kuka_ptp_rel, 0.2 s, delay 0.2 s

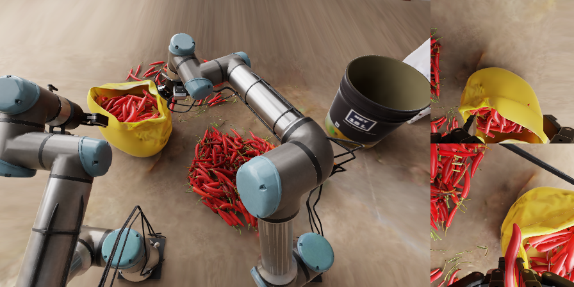R joints 120 -67 71 -111 -84 19, 551 199 303, 19 23 -95, -23 96 18, 16. L joints 84 -131 113 -101 -87 -5, 321 417 422, 48 0 -88, 0 100 0, 87. Camera -157 36 1031, 56 -2 -83, 1 -100 3

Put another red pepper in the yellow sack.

R: PTP_REL {A1 2.10, A2 6.21, A3 -8.35, A4 2.03, A5 -0.63, A6 2.00}
R: GRIP(15.8)
L: GRIP(87.2)
